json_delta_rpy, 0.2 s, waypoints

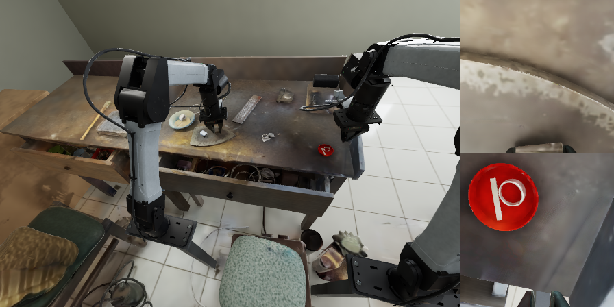R 353 -206 99, -2 0 -100, 26 -96 0, 9. L 402 240 28, -2 0 -100, 25 -97 -1, 22. Camera -94 -3 559, 57 24 -79, 23 -96 -12

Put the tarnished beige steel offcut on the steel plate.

{"right": {"position": {"x": -0.4, "y": -0.3, "z": -0.6}}, "left": {"position": {"x": -2.9, "y": 3.4, "z": 0.0}, "rotation": {"roll": 0.0, "pitch": 0.0, "yaw": 0.4}, "grip": 0.00}}
